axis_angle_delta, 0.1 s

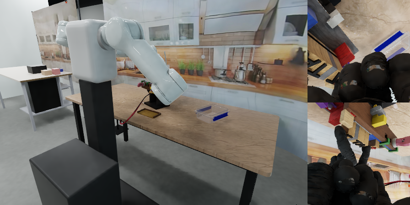R 373 -63 262, 14 54 -83, -96 -14 -26, 68, tips -30 -110 196, -30 -195 196, 6 -121 124, 17 -127 123, 27 -118 106. L 496 -61 201, 4 -3 -100, -28 -96 2, 68, tips -29 99 198, -28 180 202, 3 115 136, 20 117 137, 34 114 113. Camera -528 -766 485, 75 57 -34, 60 -80 0

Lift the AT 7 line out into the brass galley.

right position: 0.0 0.0 0.0; gripper: 7.0; thumb: 0.1 0.0 0.0; index: 0.1 0.1 0.0; middle: 0.0 0.0 0.0; ring: 0.0 0.0 0.0
left position: 0.0 0.0 0.3; rotation: 0.02 0.11 0.99 0.1; gripper: 6.5; index: -0.1 0.1 0.0; middle: 0.0 0.0 0.0; little: 0.0 0.0 0.0
